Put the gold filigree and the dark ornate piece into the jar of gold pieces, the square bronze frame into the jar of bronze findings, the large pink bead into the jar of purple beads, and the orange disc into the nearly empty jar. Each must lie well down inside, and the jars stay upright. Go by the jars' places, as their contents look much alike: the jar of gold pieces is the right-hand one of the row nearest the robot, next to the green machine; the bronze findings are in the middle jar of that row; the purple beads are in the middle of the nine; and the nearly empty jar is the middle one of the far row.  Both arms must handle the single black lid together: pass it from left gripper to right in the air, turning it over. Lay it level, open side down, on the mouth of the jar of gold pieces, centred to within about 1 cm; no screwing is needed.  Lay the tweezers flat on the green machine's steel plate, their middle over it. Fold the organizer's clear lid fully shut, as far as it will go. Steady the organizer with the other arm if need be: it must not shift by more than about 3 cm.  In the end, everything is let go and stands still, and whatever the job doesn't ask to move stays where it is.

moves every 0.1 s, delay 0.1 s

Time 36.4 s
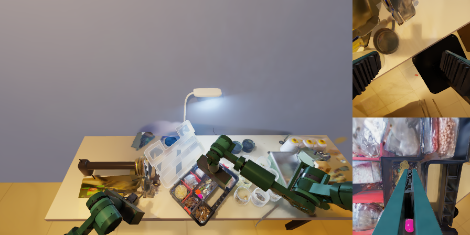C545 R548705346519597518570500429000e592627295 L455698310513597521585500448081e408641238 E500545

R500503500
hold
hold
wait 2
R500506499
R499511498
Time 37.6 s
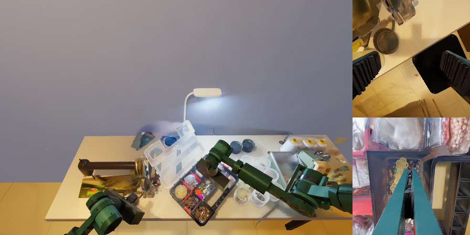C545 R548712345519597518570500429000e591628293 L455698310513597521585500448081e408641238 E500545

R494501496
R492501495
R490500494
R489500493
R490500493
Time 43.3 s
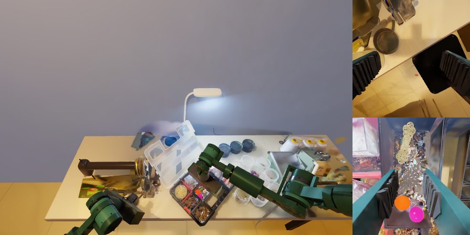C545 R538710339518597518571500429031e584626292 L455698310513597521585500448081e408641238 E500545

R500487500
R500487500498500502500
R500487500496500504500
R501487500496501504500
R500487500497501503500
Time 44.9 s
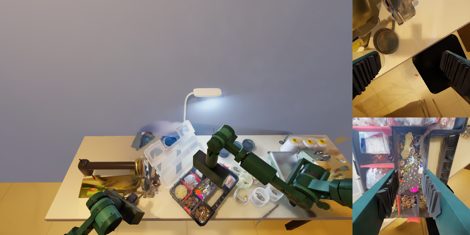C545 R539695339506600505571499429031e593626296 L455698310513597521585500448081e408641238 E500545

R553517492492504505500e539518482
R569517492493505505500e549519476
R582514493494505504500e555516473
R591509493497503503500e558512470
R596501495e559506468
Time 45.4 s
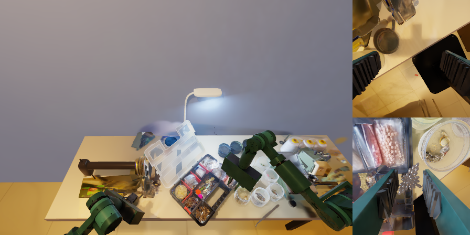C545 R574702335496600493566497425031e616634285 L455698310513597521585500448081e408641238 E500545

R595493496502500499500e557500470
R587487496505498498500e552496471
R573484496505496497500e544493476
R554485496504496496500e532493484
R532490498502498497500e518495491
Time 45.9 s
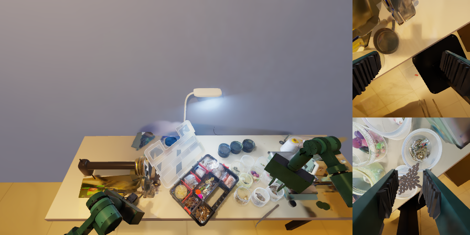C545 R618696333499600499569500428031e642634271 L455698310513597521585500448081e408641238 E500545

R511497499e506498497
hold
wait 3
R500502501
R500505501
R500506500
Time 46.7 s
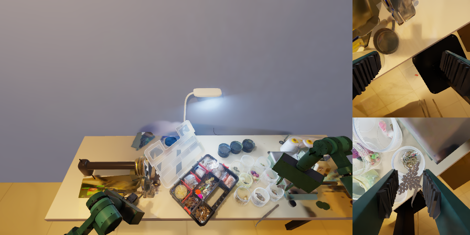C545 R624695332500600500570500428031e646633269 L455698310513597521585500448081e408641238 E500545

R500505500
R500504500
R500504500
R499504501
R499504500
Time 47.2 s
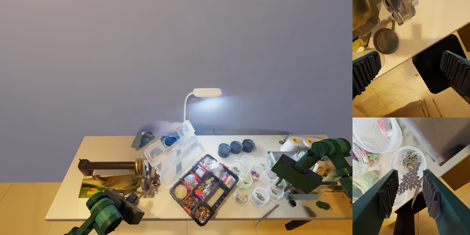C545 R623697333500600500570500428031e645633268 L455698310513597521585500448081e408641238 E500545

R500503500
R500503500
R500503500
R500504500
R500504501
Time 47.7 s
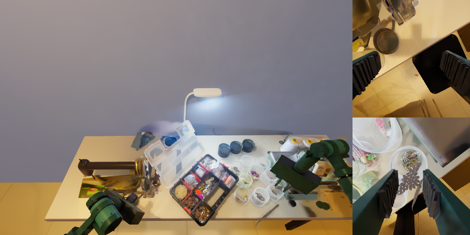C545 R623699333500600500570500428031e645633268 L455698310513597521585500448081e408641238 E500545

R500504501
R500504500
R500503500
hold
hold
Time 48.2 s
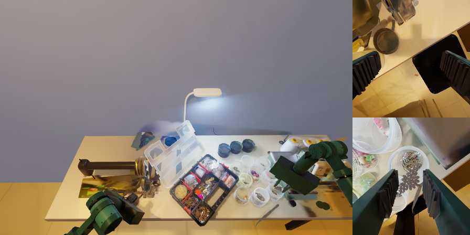C545 R623701333500600500570500428031e644634268 L455698310513597521585500448081e408641238 E500545

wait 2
R499506501
R498511503
R498511502
R500510500
R501509501
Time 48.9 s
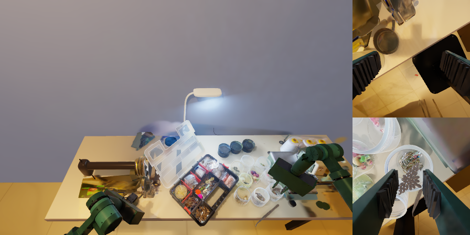C545 R623705333500600499570499428031e643634267 L455698310513597521585500448081e408641238 E500545

R501508502
R501504501
hold
R500500500500500500514
R500500500500500500505
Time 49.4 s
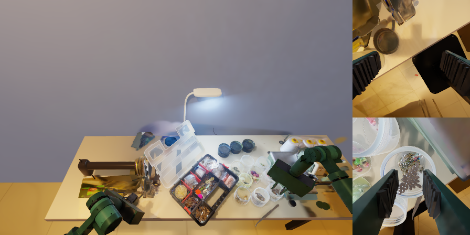C545 R623708333500600499570499428034e642635267 L455698310513597521585500448081e408641238 E500545

hold
hold
hold
hold
R501494501
R501489502
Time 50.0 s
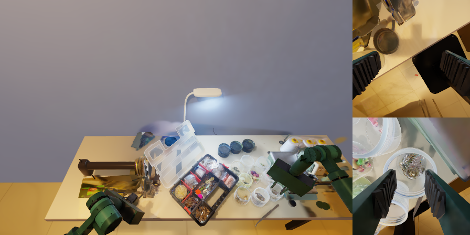C545 R623707333500600499570499428036e642634267 L455698310513597521585500448081e408641238 E500545

R501487502
R501487501501500500500
R500487500503500498500
R500487500504500495500
R500487500505499495500
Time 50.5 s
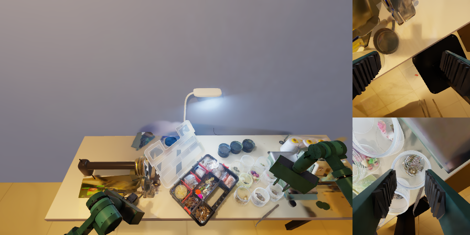C545 R624700334503600503570500428036e644634268 L455698310513597521585500448081e408641238 E500545

R500487500505499496500
R500487499504500495500
R500487499504500495500
R500487500505500496500
R500487500505500496500
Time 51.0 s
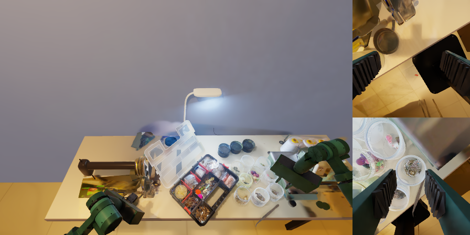C545 R624693334512599512570500429036e644634266 L455698310513597521585500448081e408641238 E500545

R500487499505500495500
R500486499505500495500
R500492500502500497500
hold
hold
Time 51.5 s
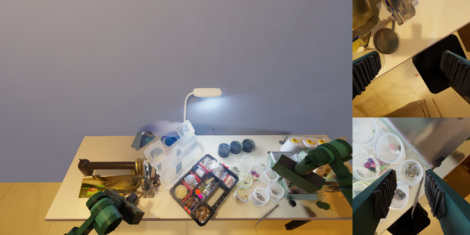C545 R624687334519597518570499429036e644634264 L455698310513597521585500448081e408641238 E500545

hold
hold
R496502501500501501500e499501500
R486508502499502503500e493502505
R471514504497504506500e485503511
R457518506496506507500e478504519
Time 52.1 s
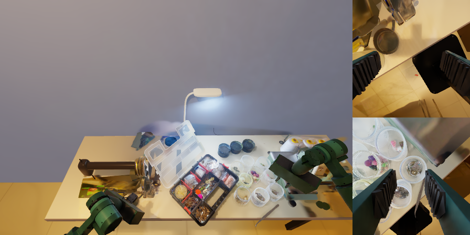C545 R620690334516597516568500427036e642635267 L455698310513597521585500448081e408641238 E500545

R445520507495506508500e472503524
R436520507494506508500e466501528
R429518506493506506500e462498533
R425515505494505504500e459494536
R427511505496504502500e458490536
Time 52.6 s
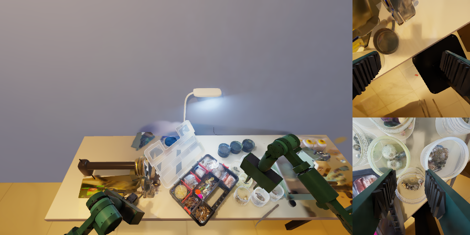C545 R587701337505600503558500419036e625634281 L455698310513597521585500448081e408641238 E500545

R432506505497503499500e457485536
R440502507500502496500e457481535
R450498510502502495500e459478532
R460495512504502493500e462475529
R470493515506502492500e466474526
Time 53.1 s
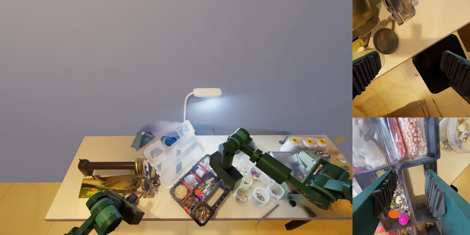C545 R555704341511599501552495415036e604626299 L455698310513597521585500448081e408641238 E500545

R480492518507502493500e472476521
R486491518507502494500e477480516
R492492515506501495500e483484511
R496495509504500497500e491491506
R498498504e497497502
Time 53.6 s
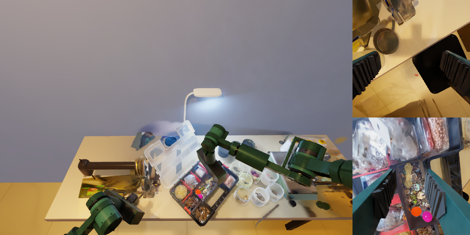C545 R547700349522597511549499413036e591615308 L455698310513597521585500448081e408641238 E500545

hold
hold
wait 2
R500502500
R500504500
R500505500
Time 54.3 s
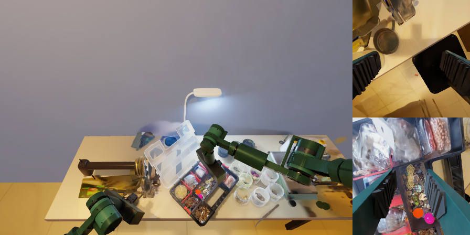C545 R547700350523597512549500413036e590614309 L455698310513597521585500448081e408641238 E500545

R500504500
R500504499
R500504500
R500504500
R500504500
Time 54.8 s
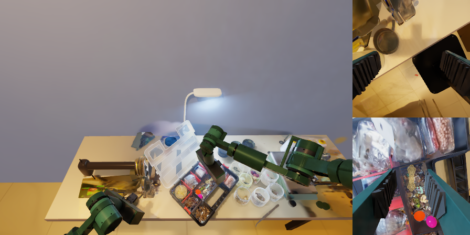C545 R547702350523596513549500413036e589614308 L455698310513597521585500448081e408641238 E500545

R500503500
hold
R500503499
R500504500
R500504500
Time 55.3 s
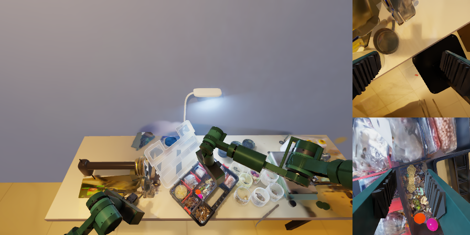C545 R547704350523596513549500413036e589615308 L455698310513597521585500448081e408641238 E500545

R500503500
R500503500
R500502500
hold
hold
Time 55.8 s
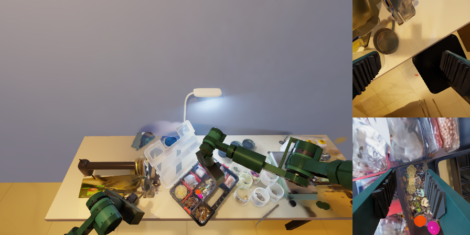C545 R547705350523596513549500413036e588615308 L455698310513597521585500448081e408641238 E500545

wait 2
R500502499500500500495
R500505498500500500495
R500508498500500500494
R500509499500500500494
R500510500500500500494
R500510500500500500494
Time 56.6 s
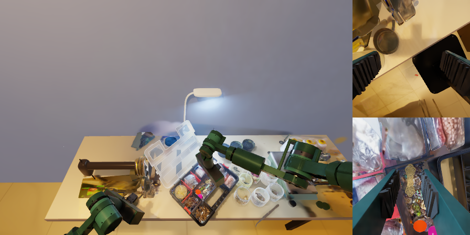C545 R547709350523596513549500413027e587615307 L455698310513597521585500448081e408641238 E500545

R500510500
R499510500
R499507500
R500503500
R500501500
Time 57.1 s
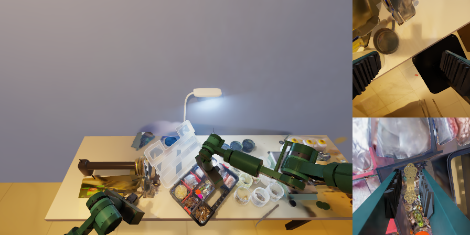C545 R547713350523596513549500413022e585616306 L455698310513597521585500448081e408641238 E500545

hold
R500500499500500500495
R500500499500500500495
R500501500500500500494
R500501500500500500494
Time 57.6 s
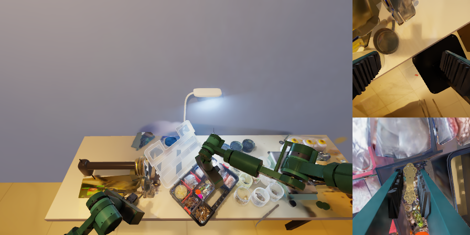C545 R547713350523596513549500413018e585616306 L455698310513597521585500448081e408641238 E500545

R500500500500500500494
R500500500500500500495
R500500500500500500495
R500497500500500500507
R500493500
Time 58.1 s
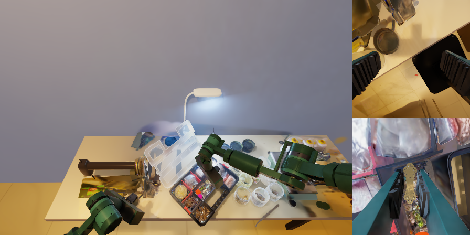C545 R547713350523596513549500413017e585616306 L455698310513597521585500448081e408641238 E500545

R500490500
R500489500
R500489500
R501489500
R501488500502500497500
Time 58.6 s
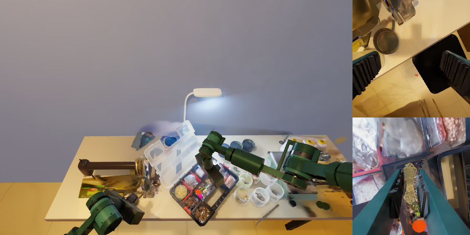C545 R546708349523597512549499413017e586616306 L455698310513597521585500448081e408641238 E500545

R501488500503501495500
R500488501503500496500
R500488501503500496500
R500488500503500495500
R499488500502500495500
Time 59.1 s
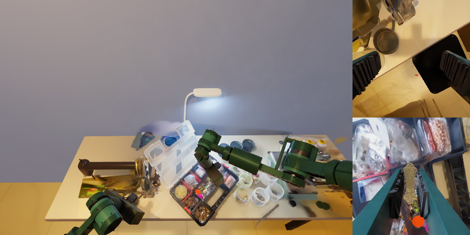C545 R547702349531594517548500412017e585614307 L455698310513597521585500448081e408641238 E500545

R500488500502500495500
R500487500503500495500
R500493500502500498500
hold
hold
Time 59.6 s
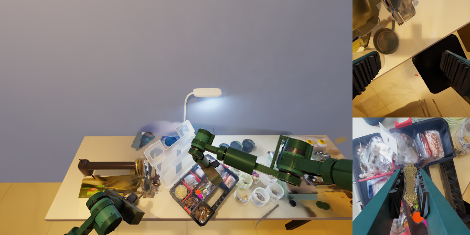C545 R547697349537591520548500412017e581612307 L455698310513597521585500448081e408641238 E500545

hold
hold
R503500503501499500500e502500501
R511502513502497500500e513502504
R523504524504494500500e526503507
R535504531507492500500e540504509
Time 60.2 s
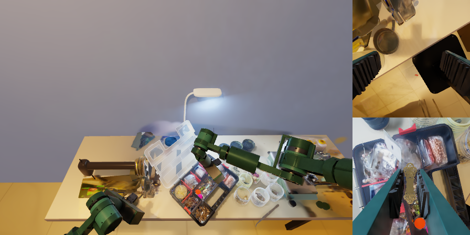C545 R550697354536590524551503414017e586612309 L455698310513597521585500448081e408641238 E500545

R544504534508489500500e552503510
R552504533507486499500e562500509
R559502527506484498500e568496506
R563501517505482497500e574491502
R565500505503481496500e576484497
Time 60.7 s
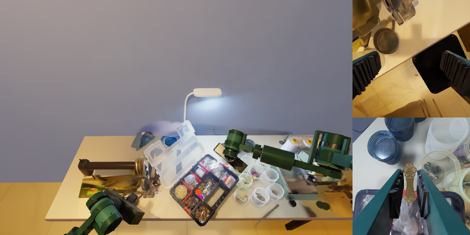C545 R576698370527585544572512432017e617612312 L455698310513597521585500448081e408641238 E500545

R565499491500480496500e576478493
R563498478498480496500e573472488
R560497467496482496500e566468484
R554495458494484496500e559466482
R547493454493486497500e550465481
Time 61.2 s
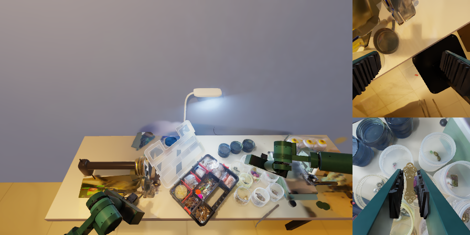C545 R607697359515585550593506463017e654599306 L455698310513597521585500448081e408641238 E500545

R540493454493488498500e542466481
R532493459494491499500e532471483
R522493468495494500500e522478487
R512495481497497500500e512487492
R505499493e504496497
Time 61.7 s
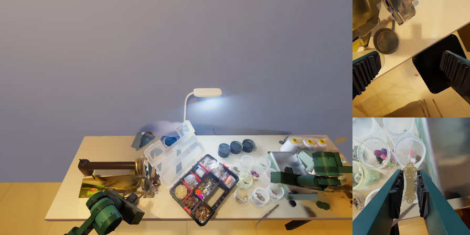C545 R623693338508590543598501480017e672584298 L455698310513597521585500448081e408641238 E500545

hold
hold
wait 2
R500502500
R500505500
R500506500
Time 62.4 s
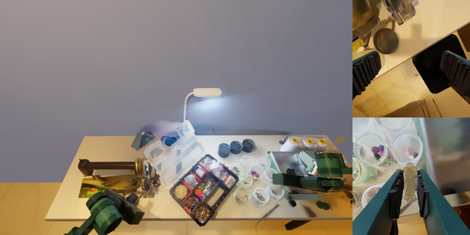C545 R624694337508590542598501480017e673583297 L455698310513597521585500448081e408641238 E500545

R500505500
R500504501
R500504500
R499504500
R499504500
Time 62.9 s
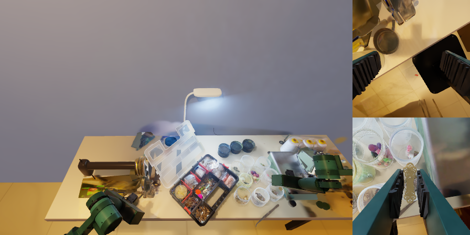C545 R624696337508590542598501480017e673585297 L455698310513597521585500448081e408641238 E500545

R500504500
R500503500
R500503500
R500504500
R500504500
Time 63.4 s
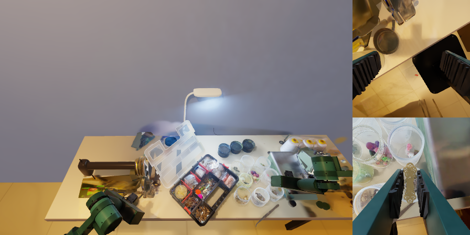C545 R624698337508591542598500480017e672586297 L455698310513597521585500448081e408641238 E500545

R500503500
R500503501
R500504501
R500502500
hold
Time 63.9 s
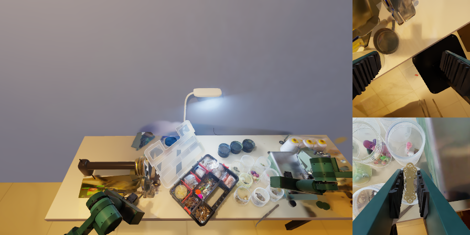C545 R624700337508591542598500480017e671587297 L455698310513597521585500448081e408641238 E500545

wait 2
R499505499
R499510498
R499512499
R500512500
R499512498
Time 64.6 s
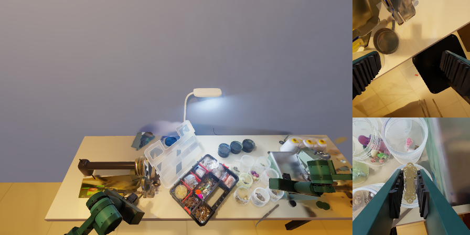C545 R624704337508591542598500480017e670590297 L455698310513597521585500448081e408641238 E500545

R499511497
R499511498
R500512500
R500511499
R499510499
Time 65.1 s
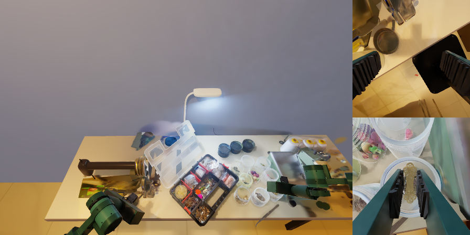C545 R624710336508591542598500480017e668594297 L455698310513597521585500448081e408641238 E500545

R499509500
R500508500
R500504500
hold
R500500500500500500514
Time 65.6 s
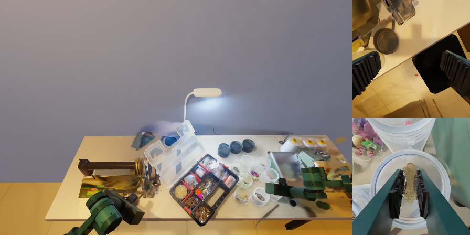C545 R624714336508591542598500481017e667596296 L455698310513597521585500448081e408641238 E500545

R500500500500500500507
hold
hold
hold
hold
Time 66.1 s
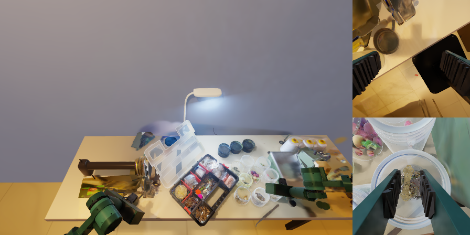C545 R624714336508591542598500481024e667596296 L455698310513597521585500448081e408641238 E500545

R501494501
R502488502
R502487501
R501487501
R500486501
R501486500
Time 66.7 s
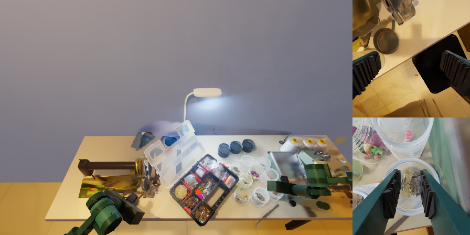C545 R624708336508591542598501480024e669592297 L455698310513597521585500448081e408641238 E500545

R501487500
R500487500
R500487500496500500514
R500487499492500501514
R499486499489500502506
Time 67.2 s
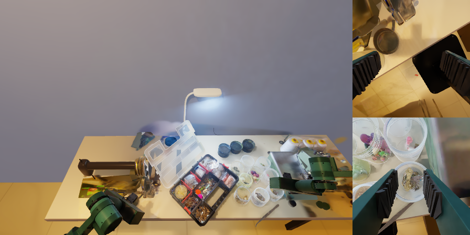C545 R623701336507592537598500481035e671587298 L455698310513597521585500448081e408641238 E500545

R499486499488500502500
R499492501494501502500
R499498501
hold
hold
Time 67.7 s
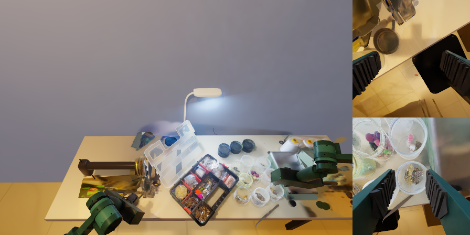C545 R623696336505596526598501481038e672581300 L455698310513597521585500448081e408641238 E500545

hold
R497500503e498502501
R487502511502499500500e492509505
R473504521505497500500e484519508
R460505530507497501500e476528511
R448505535508498502500e468535511
R437504537509500503500e460541510
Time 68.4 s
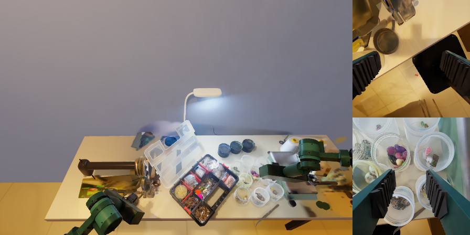C545 R610698347503594534599502484038e663590303 L455698310513597521585500448081e408641238 E500545

R429502535509502504500e451545508
R425499531509504504500e444546504
R424497525508507504500e437546498
R427496517505510505500e433544492
R432497506502513505500e430540485
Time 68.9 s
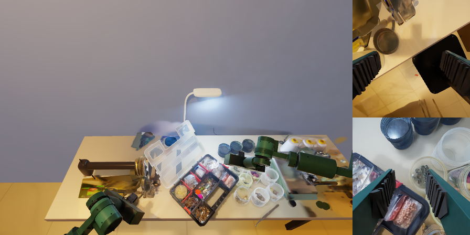C545 R573698365502587549596511476038e635613305 L455698310513597521585500448081e408641238 E500545

R438498495500515504500e428534480
R445500484497516504500e428527475
R452503474493516503500e431520472
R459505465491516502500e435512470
R464504459489515501500e440506470
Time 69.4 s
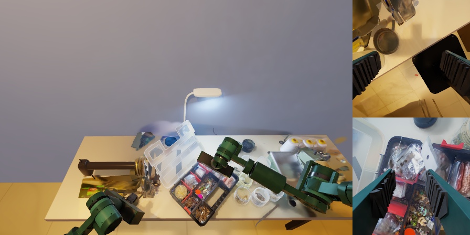C545 R544698359511590543584515448038e598628294 L455698310513597521585500448081e408641238 E500545

R470504456488512500500e447501472
R474503457489510500500e456498475
R480502462490508499500e465496479
R485501471492506499500e474496485
R491500483496503500500e486497491
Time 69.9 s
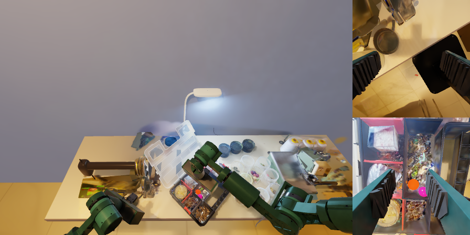C545 R531699338518596521572502430038e574628282 L455698310513597521585500448081e408641238 E500545

R497500493e496500496
hold
hold
hold
hold
R500502500500500500462
